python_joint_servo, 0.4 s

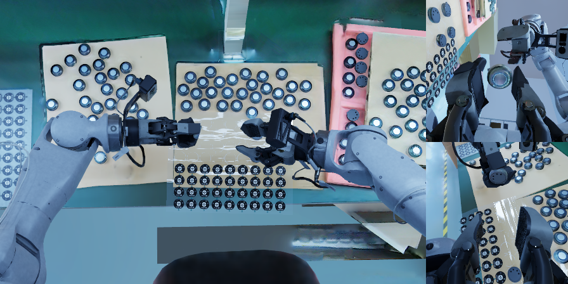R joints -33 -40 9 -84 -32 -38 -7, 424 -50 177, 19 95 -26, 95 -25 -18, 39. L joints 44 -64 -35 -49 -46 -24 -67, 445 49 162, 5 -99 -11, 3 -11 99, 27. Camera 192 12 1292, 20 0 -98, -1 -100 0
right.servo_j([-0.581, -0.704, 0.154, -1.468, -0.563, -0.656, -0.118])
right.gripper.move(0.039)
left.servo_j([0.767, -1.123, -0.605, -0.861, -0.795, -0.414, -1.178])
left.gripper.move(0.027)

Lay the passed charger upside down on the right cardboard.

right.servo_j([-0.614, -0.775, 0.165, -1.374, -0.649, -0.701, -0.273])
right.gripper.move(0.040)
left.servo_j([0.846, -1.121, -0.634, -0.936, -0.867, -0.365, -1.109])
left.gripper.move(0.014)
